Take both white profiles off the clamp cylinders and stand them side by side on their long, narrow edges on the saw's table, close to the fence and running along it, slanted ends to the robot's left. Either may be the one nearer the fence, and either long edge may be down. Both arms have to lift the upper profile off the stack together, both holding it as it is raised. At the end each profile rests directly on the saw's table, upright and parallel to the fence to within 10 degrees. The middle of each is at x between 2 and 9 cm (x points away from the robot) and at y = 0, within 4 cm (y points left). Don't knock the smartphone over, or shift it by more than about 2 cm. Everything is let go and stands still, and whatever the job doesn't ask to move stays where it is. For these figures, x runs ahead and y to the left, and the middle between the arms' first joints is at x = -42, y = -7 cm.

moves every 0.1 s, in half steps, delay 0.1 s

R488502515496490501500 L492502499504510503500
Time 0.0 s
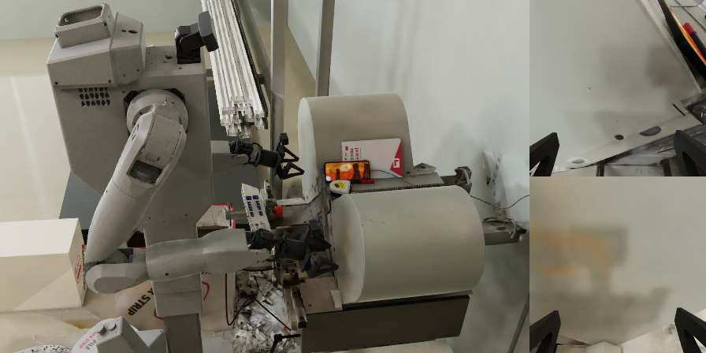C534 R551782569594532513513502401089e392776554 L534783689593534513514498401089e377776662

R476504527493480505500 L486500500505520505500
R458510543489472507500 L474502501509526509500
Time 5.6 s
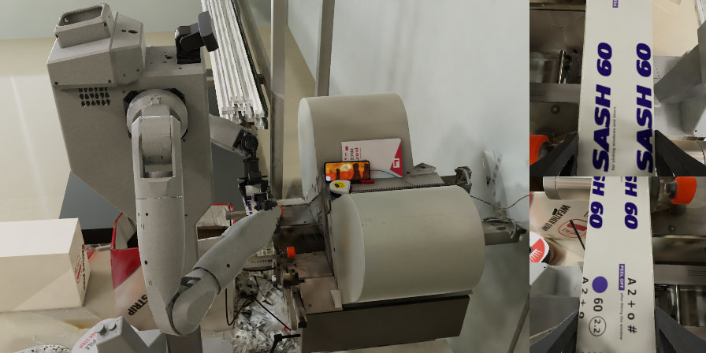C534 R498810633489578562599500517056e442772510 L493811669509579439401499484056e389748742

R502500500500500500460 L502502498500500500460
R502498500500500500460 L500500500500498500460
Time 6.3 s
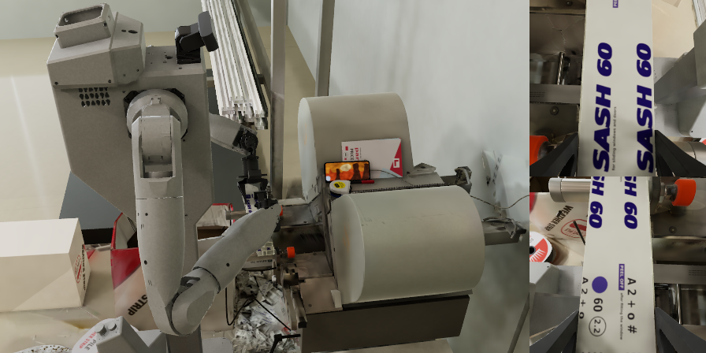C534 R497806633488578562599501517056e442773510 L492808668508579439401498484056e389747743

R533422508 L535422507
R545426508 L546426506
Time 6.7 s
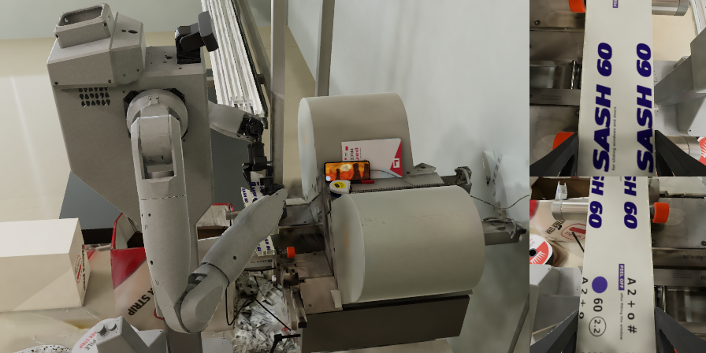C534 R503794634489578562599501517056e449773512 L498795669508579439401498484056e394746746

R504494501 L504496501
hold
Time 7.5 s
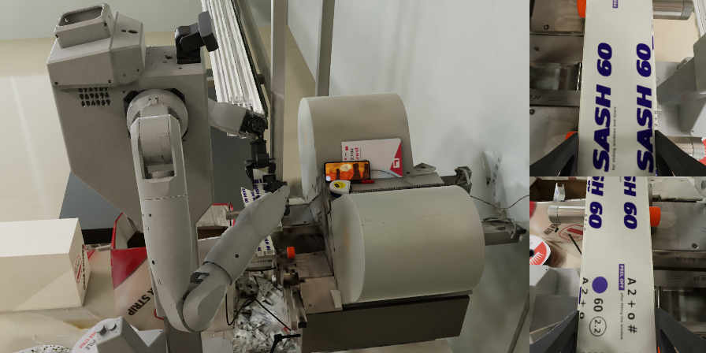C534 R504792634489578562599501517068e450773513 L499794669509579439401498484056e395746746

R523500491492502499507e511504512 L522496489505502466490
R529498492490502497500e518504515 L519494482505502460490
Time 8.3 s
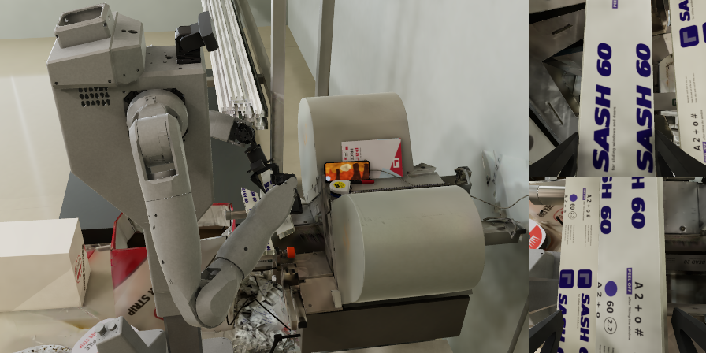C534 R513792632492585552599500516084e459773517 L510794667547571447413547486056e386748741

R528500504490502501500 L523496479505500462490
R536496501488502496500 L523498479505500462490
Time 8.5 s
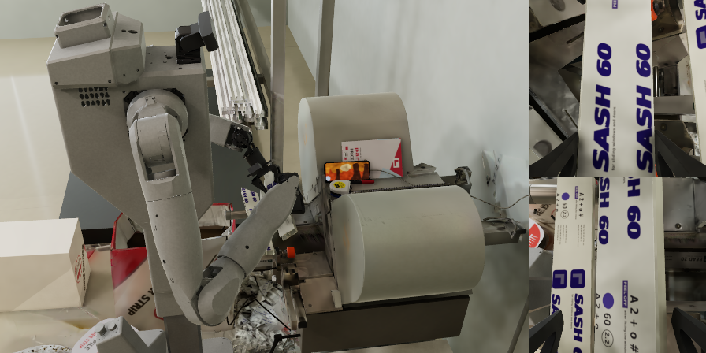C534 R514792633491586550599502515084e461773519 L512794665556565449420559487056e384749739

R542494500491502495500e529502526 L525496479503500460490
R536498501494502497500e512508528 L525496481503500460490
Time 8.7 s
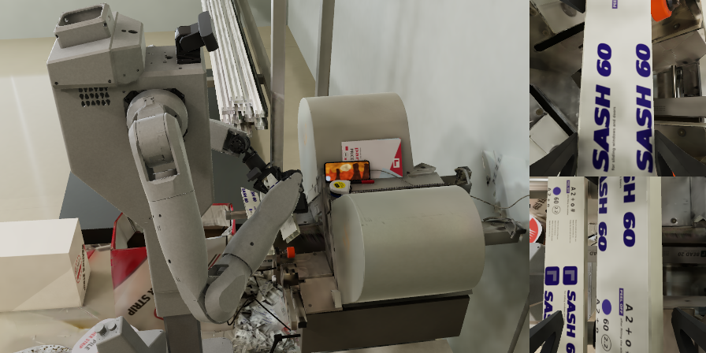C534 R517792633492588548599501515084e464773519 L514794664562560450426567489056e382750738

R527500506 L524498483505500462490
R520504503 L522498483505500462490
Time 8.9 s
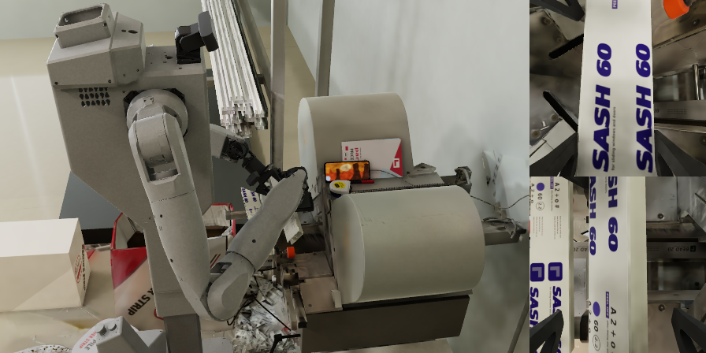C534 R521791633494589546599500513084e466773522 L517794662572550451439579490056e380752734

R524502501 L522496483503500460490
R524500499 L520494485504500458490
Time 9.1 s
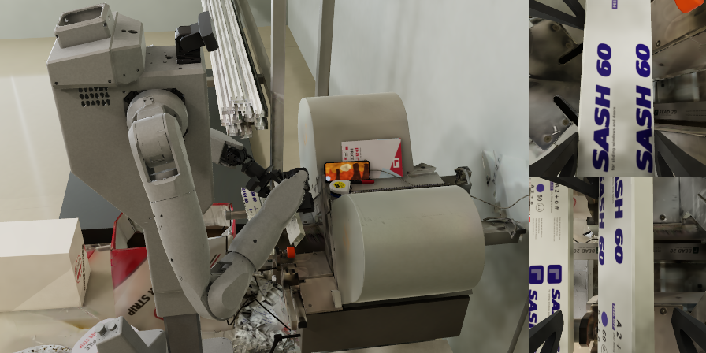C534 R522792633493589545599501514084e466774523 L519795661578541452450586493056e379753732

R525498497 L518494486505500460490
R521500497500500498486e500506514 L518494488505500460490
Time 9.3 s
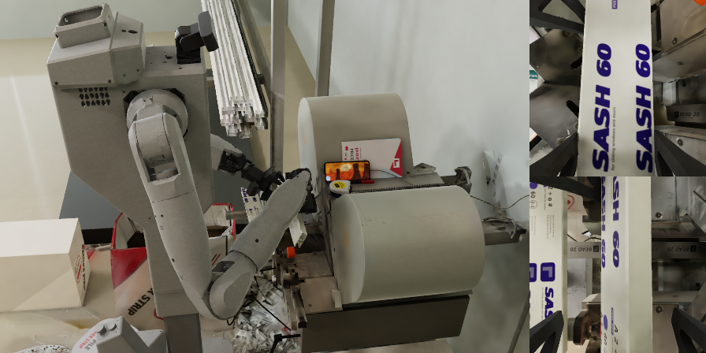C534 R524793633493589545599501514084e467773524 L521795659583531453463593495056e379755729

R521502495500500498486e498506516 L520492489505500462490
R514502498500500500492 L513494492501500476490
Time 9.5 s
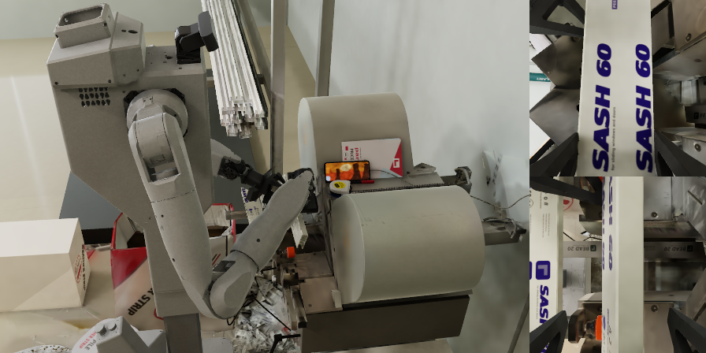C534 R526792632493589545599501514078e468773524 L522795659586523454472596497056e378757727

R507506495498500502486 L513492492500500482490
R511506493498500500486 L515488490501500478490
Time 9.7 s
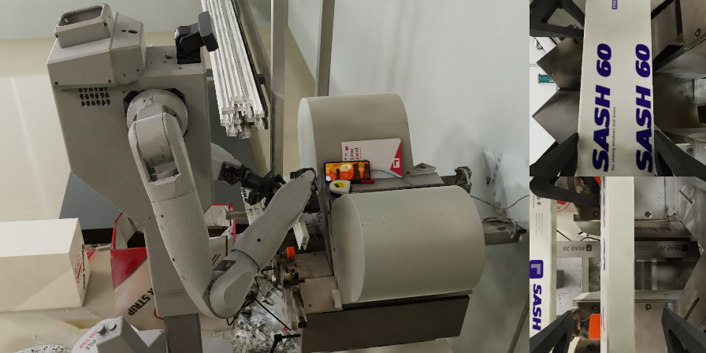C534 R528792632494589546599500514066e468774525 L523795658587515454482598498056e379759725

R513506494500500500492 L515490490501500478490
R513506494500500500488 L515490492501500480490
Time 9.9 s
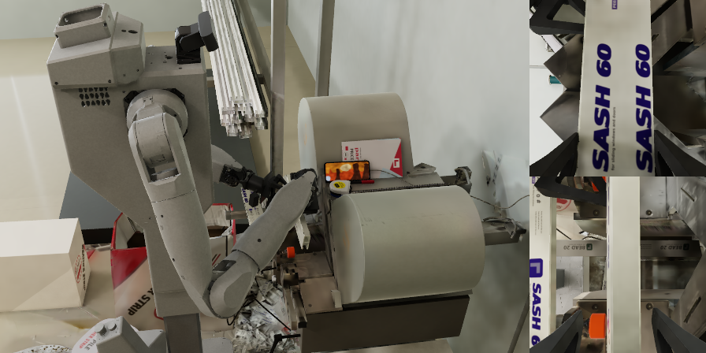C534 R528793632493589545599500514054e468774525 L525795658588510454489599500056e380760724

R515506492498500500488 L513490492500500482490
R511504495498500500460 L509490493500500488490
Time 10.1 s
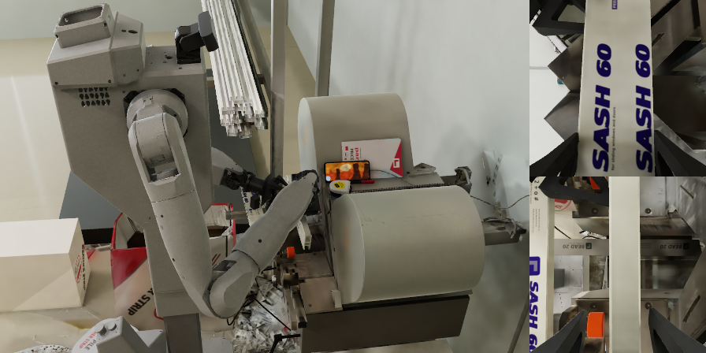C534 R529793631493589545599501514044e468774525 L525795657589505454495600500056e381761722

R506502497500500498460e495504507 L507488495
R506498497500500498472e493506507 L503488494
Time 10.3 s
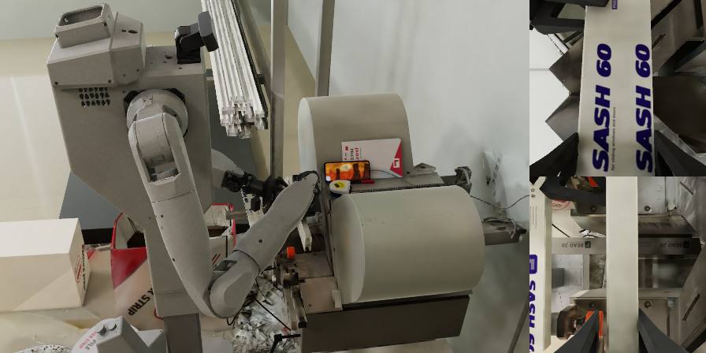C534 R529794631493589545599501514028e468774525 L526796657589503454497600501056e381762722

R502500498500498500480 L504488497
R502504498500500500480 L503490496
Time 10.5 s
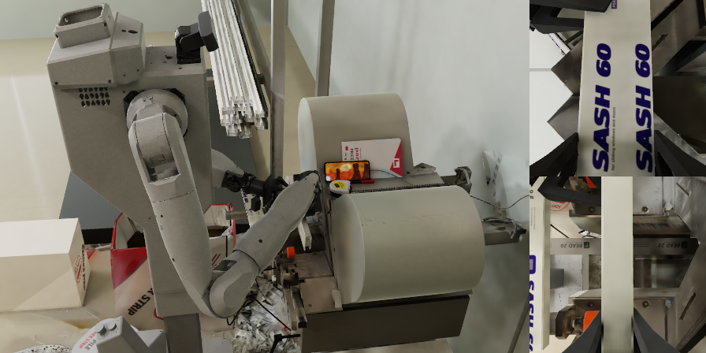C534 R530793631493589545599501513021e468774526 L526795657589502454498600501056e381762721

R502502498500498498480 L503492496
L503492496
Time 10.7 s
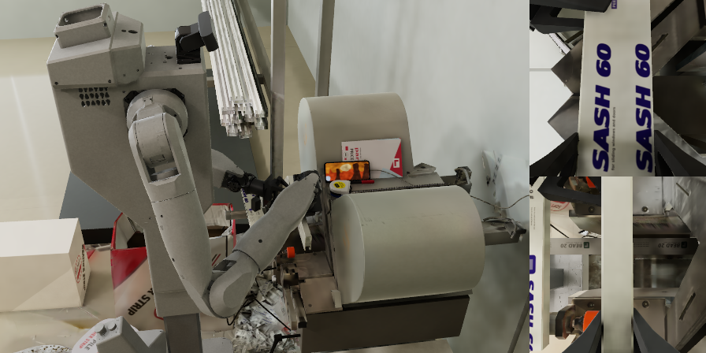C534 R530793631493589545599501513021e468774526 L526795657589502454498600501056e381762721

L502492498
L500494498
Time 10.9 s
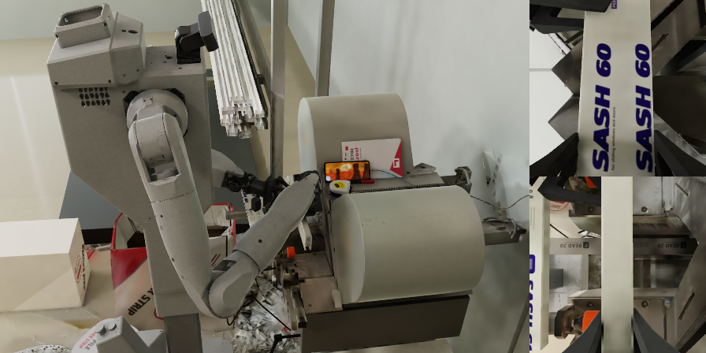C534 R531793631493589546599501514021e467774526 L526795657589502454498600501056e381762721

L500494498
L500494498
L500496498
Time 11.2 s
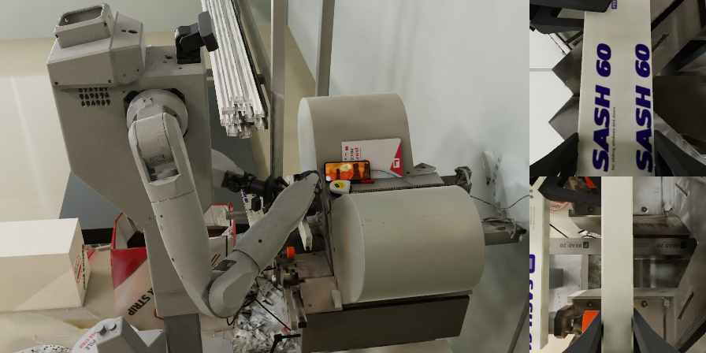C534 R531793631493589546599500514021e467774526 L526795657589502454498600501056e381762721

L500496500498500500522
L500496500500500500522
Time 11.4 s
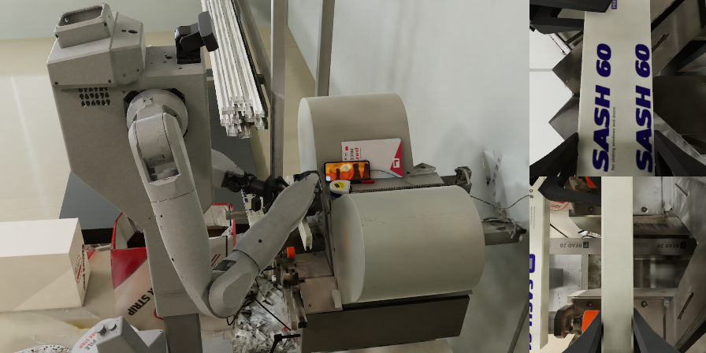C534 R531793631493589546599500514021e467774526 L526795657589502454498600501056e381762721

R502500500 L486496500500500500522
R504500503 L471506504506500501506
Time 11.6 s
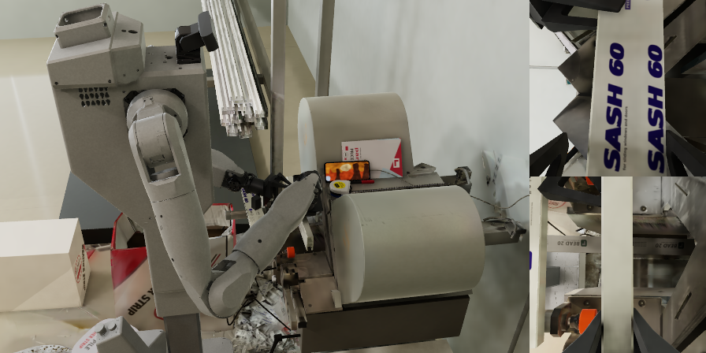C534 R531793630494589545599499516021e467774526 L526793656589500454499600498076e381762721

R514506504 L461508505500500514510
R526514503503504496490 L458510500498502528508
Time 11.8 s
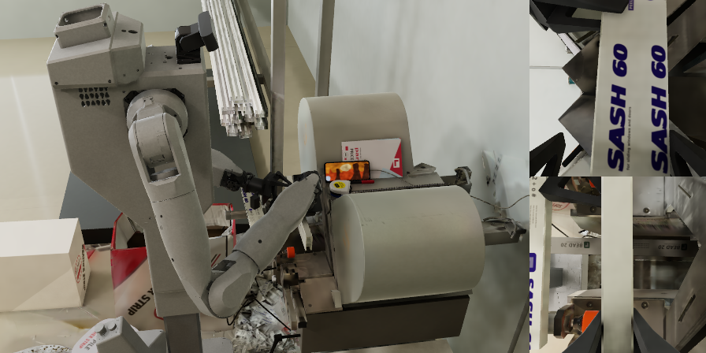C534 R530794631492589546599501516021e467774526 L524792657589501455498600498081e379761722

R530540504503504494490 L453508504499502534500
R524556503 L446516511501502534500
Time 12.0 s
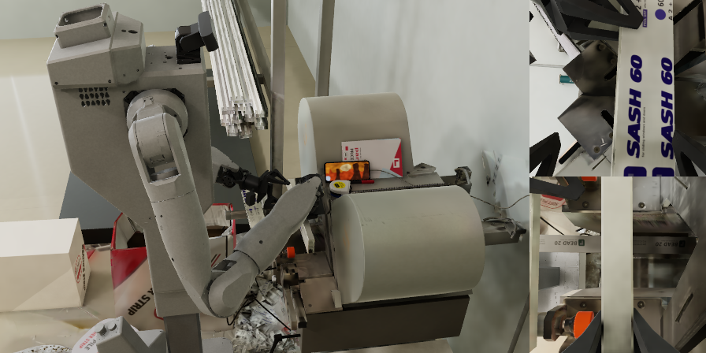C534 R534797631495589546599498514021e467775527 L521791656588507454489599495087e376758724

R509556507502500500490 L450520513502502529500
R507558507 L443528519502502531500
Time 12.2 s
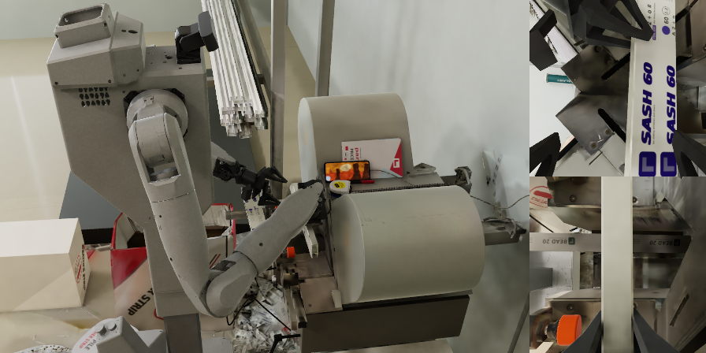C534 R536803631496589546599497514021e465776528 L517789657587515453480598493087e374754727

R509560507503500496490e469516524 L440528526501500534500
R507558507e468516526 L444528529502500533500
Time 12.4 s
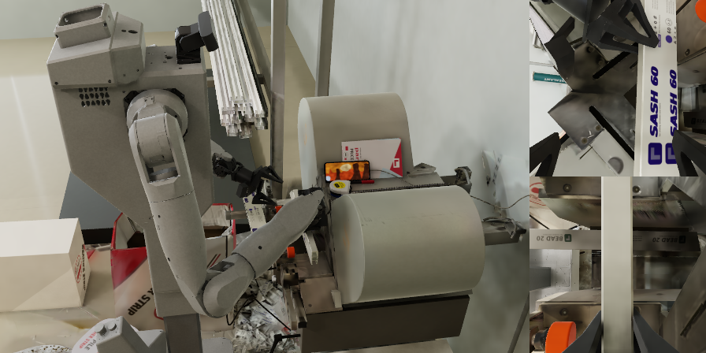C534 R536810631496589546599497515021e462777530 L513790659585522453471595492087e371750730

R505544507 L440532524499502536500
R501534506 L441536530498502542500
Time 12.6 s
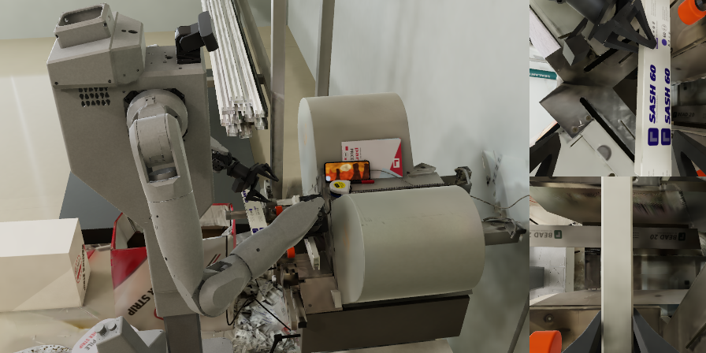C534 R537816631497589546599495514021e460778532 L508791661583530452461592490087e369745733

R507524505 L445536535500504544500e502436557
R509516505 L450538530500504544500e512440558
